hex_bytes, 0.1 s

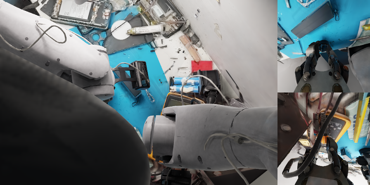R 88 891 38, 11 99 5, -99 10 8, 16. L -92 901 142, 0 100 0, 19 0 -98, 20. Camera 934, 0 99 16, 100 0 0

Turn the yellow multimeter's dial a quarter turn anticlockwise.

8037FA7D0800800800DC28018017DA800800800D56
